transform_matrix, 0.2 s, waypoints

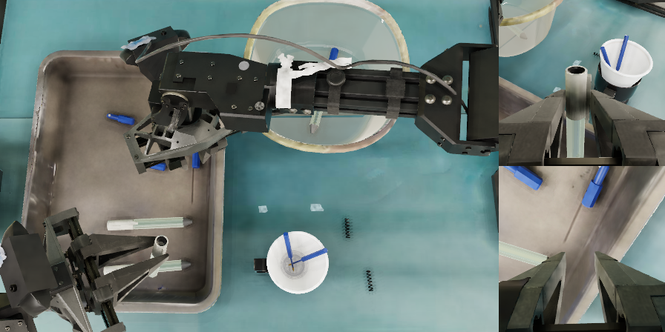R 49 76 88, -10 4 -99, 41 -91 -8, 21. L -89 105 176, 41 -85 -33, -88 -46 11, 17. Camera -157 -4 812, 26 0 -97, 1 -100 0
right matrix: 0.905 0.413 -0.102 0.049 0.419 -0.907 0.039 0.076 -0.076 -0.078 -0.994 0.088; gripper: 0.021
left matrix: 0.246 -0.880 0.406 -0.089 -0.250 -0.463 -0.850 0.105 0.936 0.107 -0.334 0.176; gripper: 0.017

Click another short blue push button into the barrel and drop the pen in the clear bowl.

right matrix: 0.877 0.478 -0.053 0.064 0.480 -0.877 0.025 0.077 -0.035 -0.047 -0.998 0.076; gripper: 0.022
left matrix: 0.246 -0.880 0.406 -0.089 -0.251 -0.463 -0.850 0.105 0.936 0.107 -0.335 0.176; gripper: 0.000
